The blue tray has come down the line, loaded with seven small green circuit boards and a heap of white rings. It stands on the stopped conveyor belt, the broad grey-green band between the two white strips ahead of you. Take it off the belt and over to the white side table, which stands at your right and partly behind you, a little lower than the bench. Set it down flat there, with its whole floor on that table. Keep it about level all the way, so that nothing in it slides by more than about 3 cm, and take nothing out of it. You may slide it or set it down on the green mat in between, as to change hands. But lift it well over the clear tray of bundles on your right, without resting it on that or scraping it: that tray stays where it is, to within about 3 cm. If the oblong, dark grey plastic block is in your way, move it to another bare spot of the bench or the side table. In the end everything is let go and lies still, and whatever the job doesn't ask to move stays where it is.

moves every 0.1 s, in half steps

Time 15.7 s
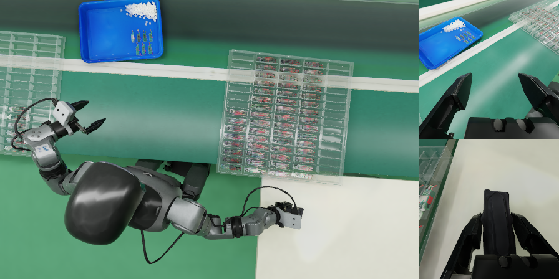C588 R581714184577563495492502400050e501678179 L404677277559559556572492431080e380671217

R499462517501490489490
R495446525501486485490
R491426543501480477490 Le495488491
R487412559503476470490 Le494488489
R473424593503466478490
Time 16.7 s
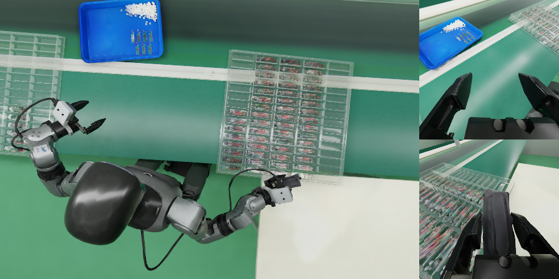C588 R568693220581546537541502409050e496678176 L404677277559559556572492431080e379669216

R419508633499448503490
R409506628499448503490e501514523 Le496490493
R393504619500446500490e495512518 Le495488491
R384504609501446502490
R371508594499448503490
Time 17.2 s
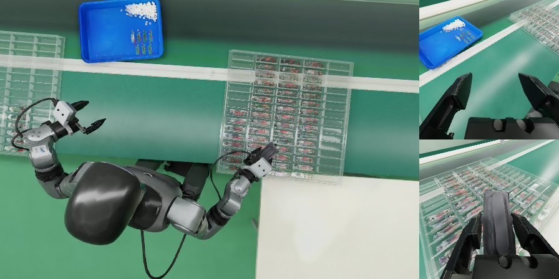C588 R547693245560546565573502431050e496680179 L404677277559559555572492431080e379668215

R363508584499448503490
R355506572501450502490
R350506563501452502490
R346502558503452501490
R345500554503452501490
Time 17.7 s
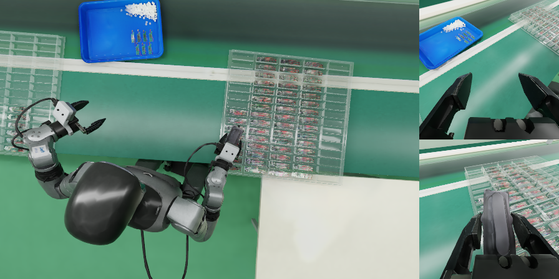C588 R520694257536547581591501459050e494680178 L404677277559559556572493431080e379668215

R345504548503450503490
R347506545503450503490
R376530525493460504490 Le496490493
R405554505483470506490 Le495488491
R444574484474482504490
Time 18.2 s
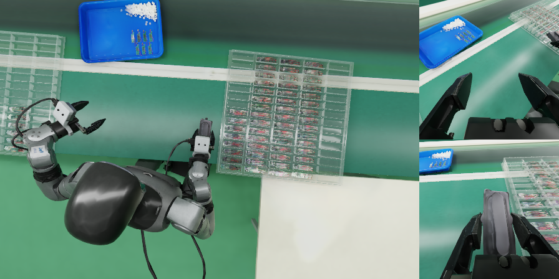C588 R493700263508553585599502489050e495681181 L404677276559559555572492431080e378666214

R464576478474488504490
R478560484482492504490
R482546489489494504490e508498499
R484532497495496504490
R484528501497496505490
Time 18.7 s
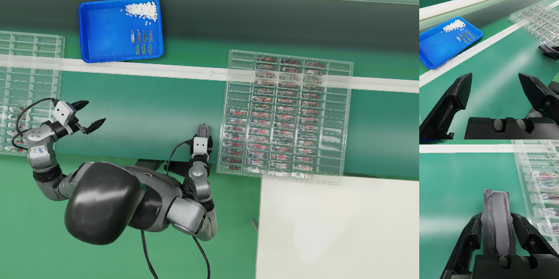C588 R491712259506563578600500492050e497680180 L404677277559559556572493431080e378666214

R480522504502498506490
R483520506
R485512505503498503531 L500504506501502504500
R485506505501496504531 L500506515504504507500e492488502
R485492505503496503524 L502516533508508518500e488486514
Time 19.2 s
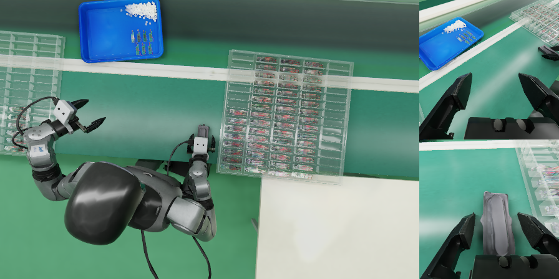C588 R491715260506562578600501492076e497680180 L404677278558560556572496430080e377665215

R484484503503496503506 L503522547512510525500
R485458507507496502500 L505530568519516538500
R486438509511496503500 L502540584524518547500
R501422516518496503500 L503546594526522555500
R518416524521496501500 L502548596527522557500
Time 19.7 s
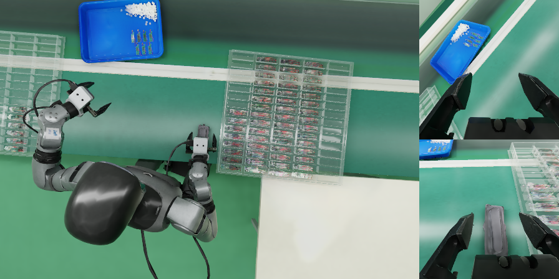C588 R491706261505557582600501493079e497680179 L405684293547567558560524424080e374662224

R551424542523494501500 L500548597527522558500
R577430555526494502500 L500550597527522558500
R593442560526496502500 L499550595527522557500
R596448557524498503500 L499548593527522557500
R584456551522500503500 L497546577520518548500
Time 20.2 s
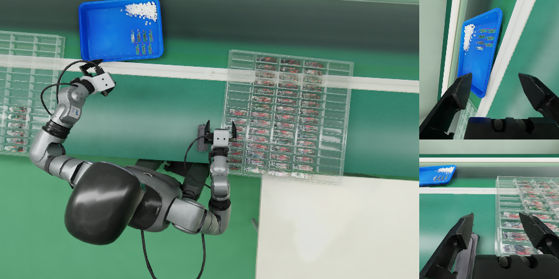C588 R510690272502539592600501497079e507679186 L405694317527569567524563426080e376657243

R570464540518500503500 L495540563516514543500
R545476530512500505500e523494520 L495528542512510532500
R530484522507500502500 L497518528509508522500
R513492513 L499506515506504511500
R505494509 L502492512506502504500
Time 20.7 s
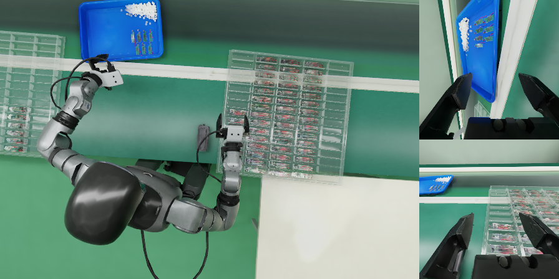C588 R518686277503533594600502497079e511677189 L404701323519570569508569428080e379659250

R500496506 L503486510505502503500
R500496506 L504484511506502500500
R500496506 L506484511506502500500
R500496506 L504482511506500500500
R499498504 L503486510
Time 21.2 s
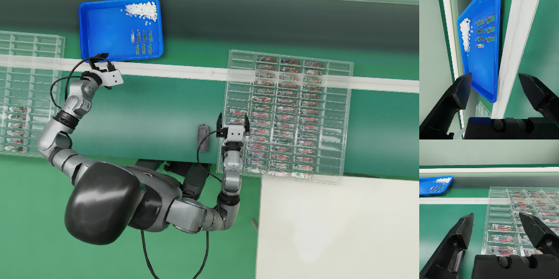C588 R518686277502532595600502497079e511677189 L404700324519569570507570429080e380659250

L501492504
L503494501
L503496501
hold
hold
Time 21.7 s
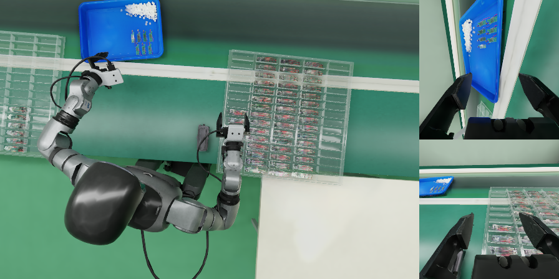C588 R518686278502532595600502497079e511677190 L405699325519568571507571430080e380659250

hold
L499508504500502500460
L501516508500502500460
L501536516500504500468
L502552520498506501487
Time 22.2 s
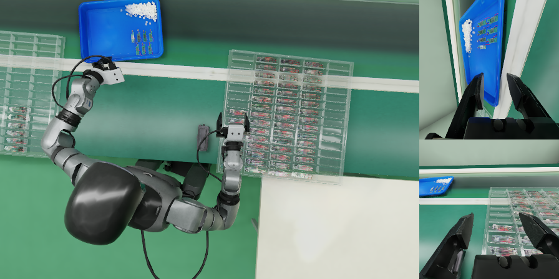C588 R518686278502532595600502497079e511677190 L405702327521567571507572430037e382661252

L500556525499506503500
L499552523497506503500
L501546523497504503500
L504540524
L505538523
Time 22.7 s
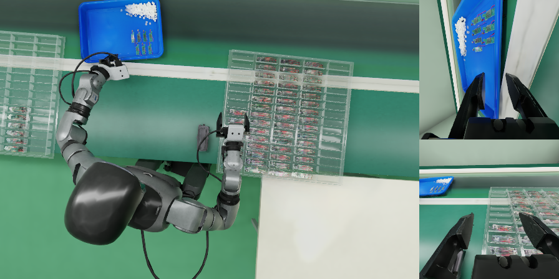C588 R518686278502532595600502497079e511677190 L406710333522567571505572430035e388666257

L505538523
L504534520497502503486
L504532520497502503486
L503528516497502503491
L504526511
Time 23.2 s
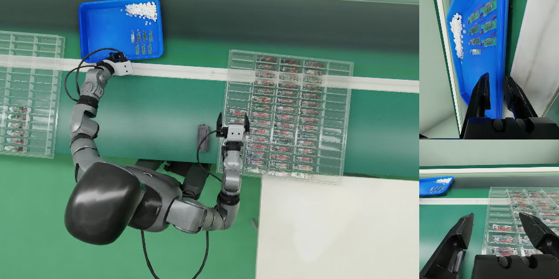C588 R518686278502532595600502497079e511677190 L408716339522567571505572430021e397667263

L499518504499502503480
L501512497499502503480
L502504499501502502490
L502502499501502502490
L502504499499502503490
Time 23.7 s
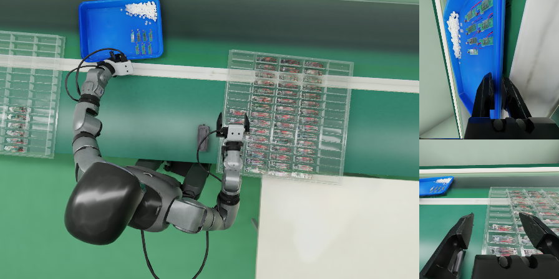C588 R518686278502532595600502497079e511677190 L408718340522568570505571430012e399667265

L502496499
L501490497
L506470498
L505454496
L523442486
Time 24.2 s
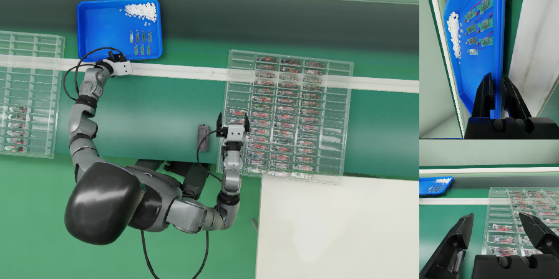C588 R518686278502532595600502497079e511677190 L407715338520570568502569428012e395667262

L541434478505504496490
L570446463506506494490
L590456454508508493490
L596466446510508493490
L593468445511506494490
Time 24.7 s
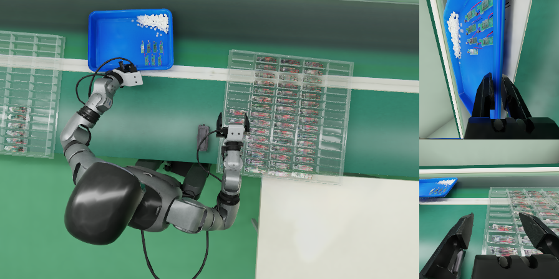C588 R518686278502532595600502497079e511677190 L421711325523572565501567426012e390669256

L591472443512506498490
L592476441512508498490
L589478438511508501490
L587480436511506501490
L587482436510506499490
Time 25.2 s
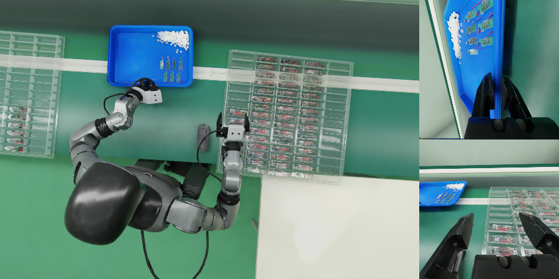C588 R518686278502532595600502497079e511677190 L440711309526572564498567426012e395675254

L589480438512508498490
L582482440512508498490
L576482444512506498490
L563484454510506499490
L553484464510504499490
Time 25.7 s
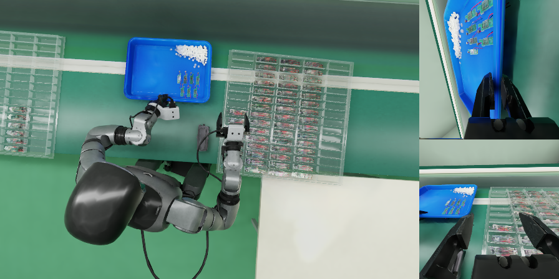C588 R518686278502532595600502497079e511677190 L456711296529571564495568427012e405680256

L537484478510504499490e535518491
L529486484510504497490e524518484
L517482501512502498490
L513476508511502496490
L513480506510502497490
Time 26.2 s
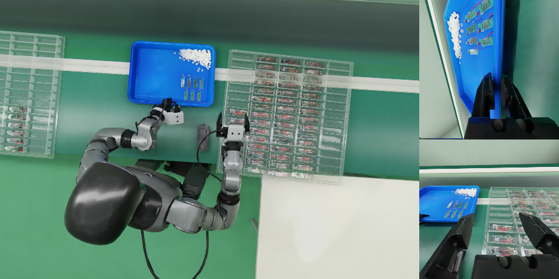C588 R518686278502532595600502497079e511677190 L459711293528571564494568427012e410682255

L512482505510504497490
L513480506510504497490
L514480506511504494490
L512484505509504495490
L507490502505502496490
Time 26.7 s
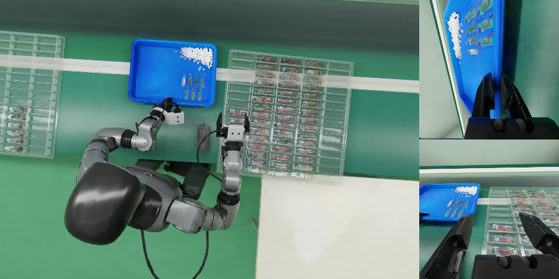C588 R518686278502532595600502497079e511677190 L460710293530569566493570429012e410682255

L504494501
hold
hold
hold
hold
L500508500
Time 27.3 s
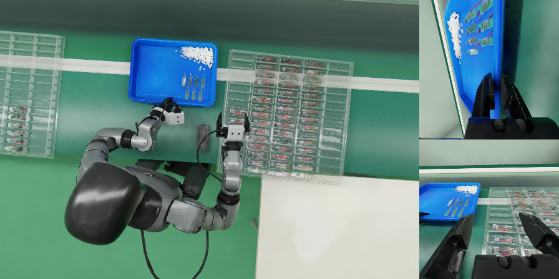C588 R518686278502532595600502497079e511677190 L460709293530568566494571430012e410682254

L500514500
L500526500499500498490
L499536498e493522458
L499532498e496520461
L501520504
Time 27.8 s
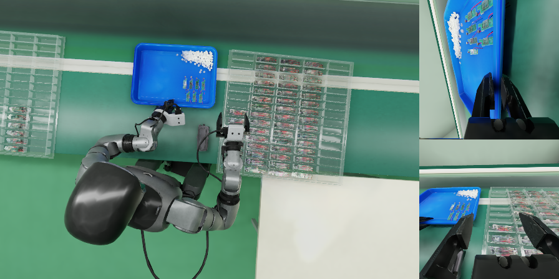C588 R518686278502532595600502497079e511677190 L460715292531569566496570429012e409686249

L501510508
L501512502
L502514493498502501514
L502508493498502501512
R495500504501496496500 L501508491496502501508
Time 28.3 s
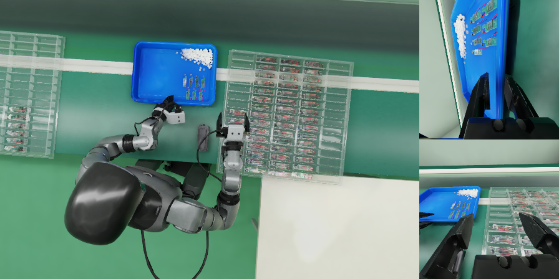C588 R518686278502532595600502497079e512677190 L460714295531565570497574433022e409686248

R492500509499492492500 L500514487492502502500
R483498518498484482500 L495510478492502502500
R477496526497478472500 L491502471492502502500
R460500532493470460500 L484484457
R450504533493464452500 L475476447
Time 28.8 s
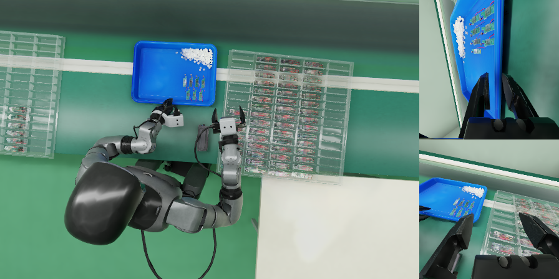C588 R512684283492534594598484514079e516675195 L459712291532566568496573432022e406685247

R440510530492462448500 L456468468496504501506e457494483
R437516525492460448500 L440468490496506499506e434486477
R430518516492460448500 L414462526498512501514
R426520511491460446500 L403454546497516499511
R420522505491460446500 L395454553494518496517
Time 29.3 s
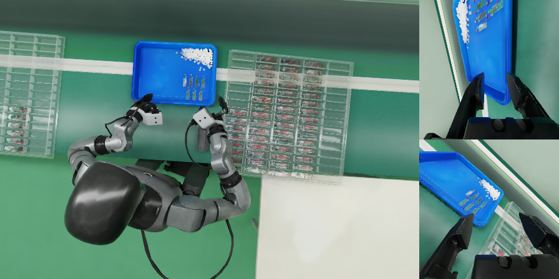C588 R496686288478544587575451544079e522670207 L439704294533568566489572431040e389676244

R418524499491460446500 L397446559495520491512
R413528492491462446500 L393440566499518490518
R412530487493462446500 L387432572501518489513
R408534481493464446500 L384430575501516491517
R410536476492464448500 L379430575501514491511
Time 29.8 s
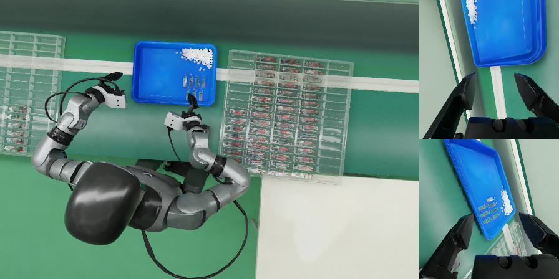C588 R473691286471559576533432565079e520665225 L414694308543568560481571432067e375659239

R426532478494472456500 L392442562500512494513
R445526480497478463500 L402454548498510494508
R466518486498486475500 L430470531498506494506
R479510494501492483500 L448486515494502496500
R494502502501498491500 L471496501
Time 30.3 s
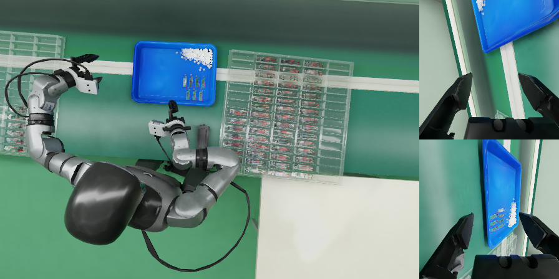C588 R462696282473568568507430572079e512663237 L399687317548567557478572435079e376655246

R501496508504502494500 L481494500
R503492510 L489492499
R504490511506502498500 L490490501
R502488512506502500500 L492488502
R502490512 L492488502
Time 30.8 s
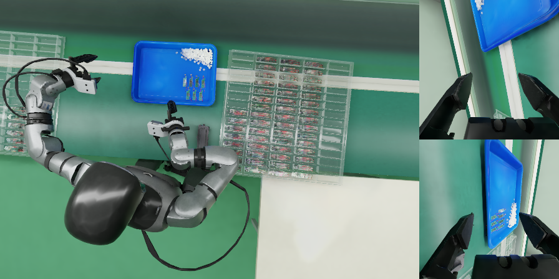C588 R462697282474568568505430572079e511663238 L398687317549567556477571433079e376654246

R503492510 L494492502
R500492506 L494494502
R499494504 L496496501
R499496503
hold
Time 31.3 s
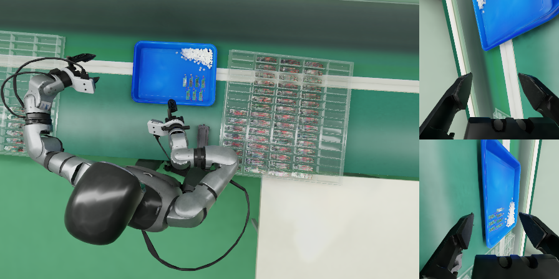C588 R462696282475567570506429570079e511663238 L397686317548567556479571433079e376654246

hold
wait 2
R503508501500498500460
R505518503500498500460
R513540506500496500468
R519560506497494499487
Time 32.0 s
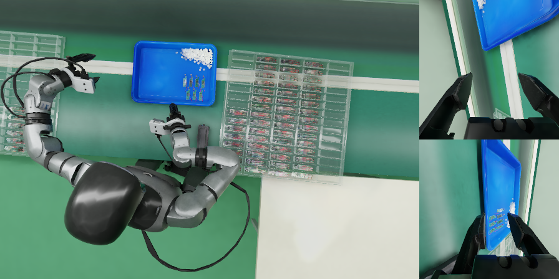C588 R463699284474566570505429570036e512664236 L397686317548567556479571433079e376654246

R514564512497492499500
R505558515498492501500
R498548520
R493542523
R489538525
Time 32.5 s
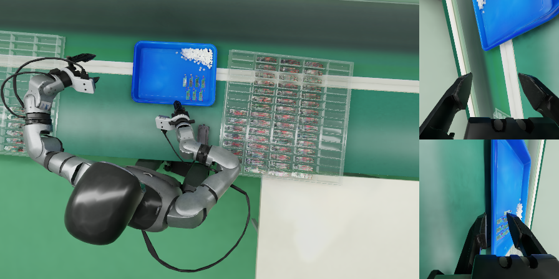C588 R464709288472566569503428570034e513666234 L397686317548567556479571433079e376654246

R491536524
R495534523497502499487
R494532521497500499487
R495526518497500499491
R494522514
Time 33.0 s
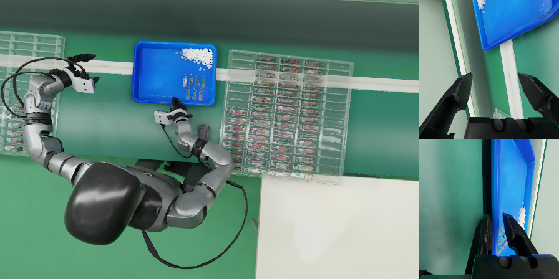C588 R461714295471565570503427569020e508668236 L397686317548567556479571433079e376654246

R501518504496500499479
R503518497493502498480
R504512492496502499489
R506512494496502499489
R504512492496502499489
R504506492
R504498492
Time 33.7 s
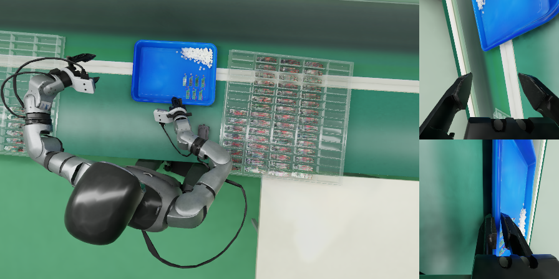C588 R461715296471565570503428569012e507668237 L397686317548567556479571433079e376654246

R502478493
R503460495
R502446499
R499436504
R495440510507498502490
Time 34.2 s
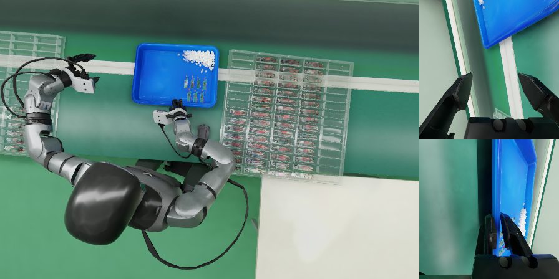C588 R462710293473571565502433574012e509665238 L397686317548567556479571433079e376654246

R492444515509498503490
R492460515509498503490
R496470514509500503490
R497474516511500503490
R497474516511500503490
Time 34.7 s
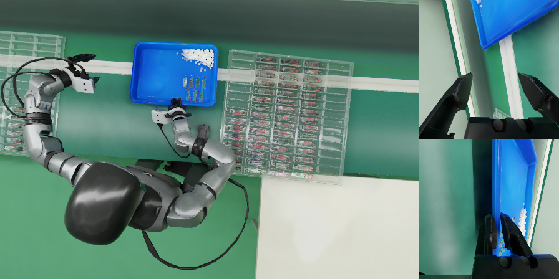C588 R462707293473571565502433574012e509664239 L397686317548567556479571433079e376654246

R495474516511498503490
R495474516511498503490
R496478514509498503490
R497484509507500502490
R500492506
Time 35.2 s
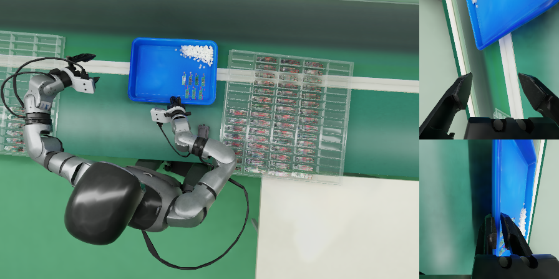C588 R461705294472568568503430572012e510663239 L397686317548567556479571433079e376654246

R499496504
hold
hold
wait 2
R502490499
R504482501503502501490
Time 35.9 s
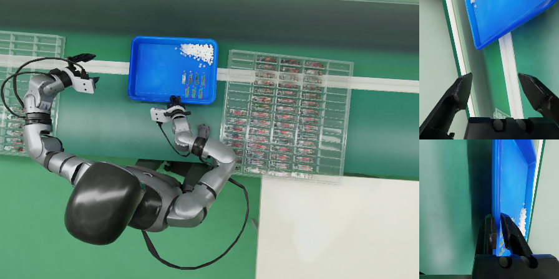C588 R461704295472567568503429571012e510663239 L397686317548567556479571433079e376654246

R516464499503504501490
R530452496505506503490
R561450493503516501490
R579456485499522503490
R603474479497528503490
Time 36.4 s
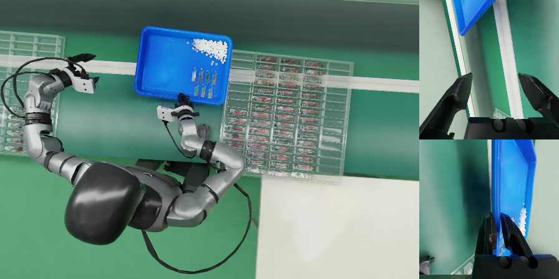C588 R473693295479564574510426567012e517658235 L397686317548567556479571433079e376654246

R616490475497528503490
R622500473496528501490
R617498477499526503490
R615496478501526504490
R618498475501528504490
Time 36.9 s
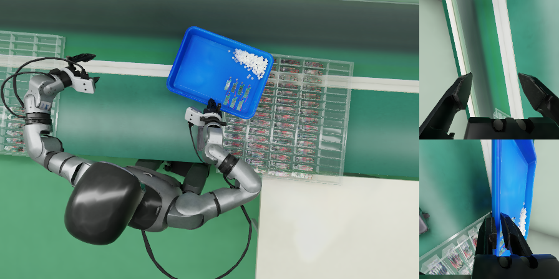C588 R501693289496565576526428564012e528655220 L397686317548567556479571433079e376654246

R620498468501530502490
R621496463501532502490
R617496452501532502490e511480425
R615496446501532502490e507478424
R613492438503532501490
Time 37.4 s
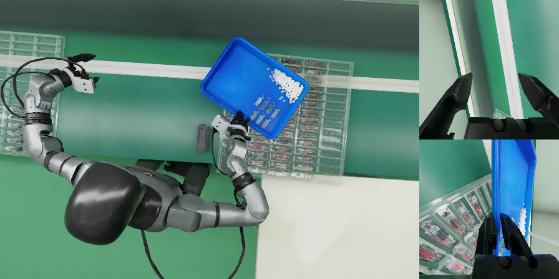C588 R527694278514566574541429557012e531650203 L397686317548567556479571433079e376654246

R611486435504532499490
R604486424504532501490
R598490418503532501490
R592488414503530501490
R587486413504530501490
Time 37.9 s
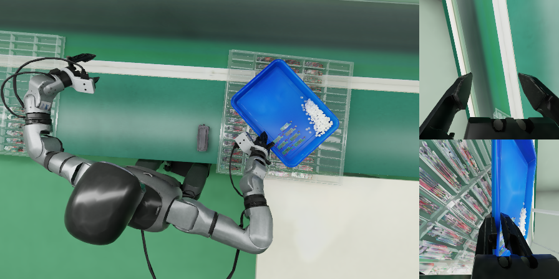C588 R548694258531567568552429547012e530636192 L397686317548567556479571433079e376654246

R582484408507530502490
R578482410509532501490e479408559
R571482408511534501490e484444549
R573490386509540501490
R574506352496544499490
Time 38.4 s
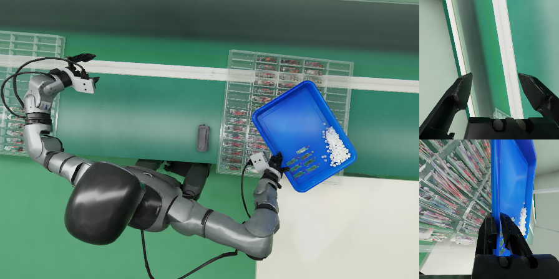C588 R559691243541563566560427533012e527621198 L397686317548567556479571433079e376654246

R569506341491544499490
R556500341491544497490
R550496337490542495490
R538496332489542493490
R529496329489542493490
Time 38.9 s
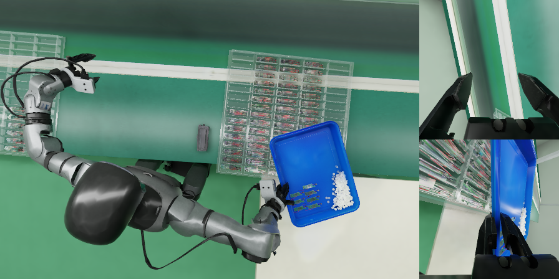C588 R567693213556563553569428513012e527623195 L397686317548567556479571433079e376654246

R516492329487540494490
R510490329485540492490
R503488329483538493490
R497486329483536493490
R495484327481534494490
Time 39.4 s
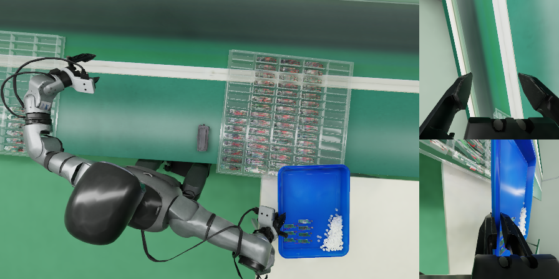C588 R564694186567563539570429493012e527629186 L397686317548567556479571433079e376654246

R493482328481534494490
R495504348479528494490
R499524366479524494490
R501554405478512497490
R507570430477506495490
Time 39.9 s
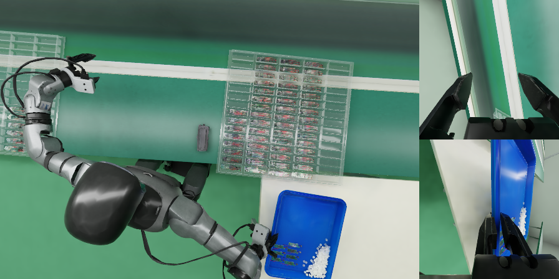C588 R561705167573563528568430480012e522640174 L397686317548567556479571433079e376654246

R510566446475502495490
R512556446475502495490
R513528441475502495490
R513512441478502497490
R510494446478502497490
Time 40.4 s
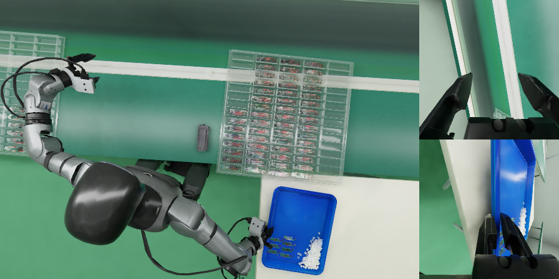C588 R562718167573563527568428482012e517652171 L397686317548567556479571433079e376654246

R507488449480502498490
R501484451483502499490
R501484451483502499490
R501484451483502499490
R501484451483502499490
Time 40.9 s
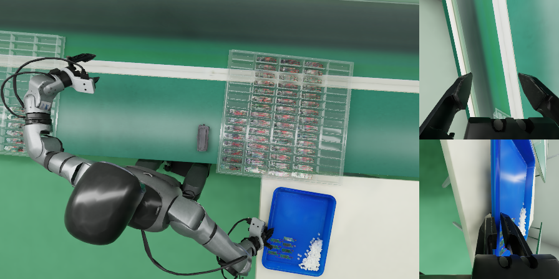C588 R562719165573563526568428484012e517652170 L397686317548567556479571433079e376654246

R504484459485504499490
R505486471489502497490
R504492486
R502494493
R501496496
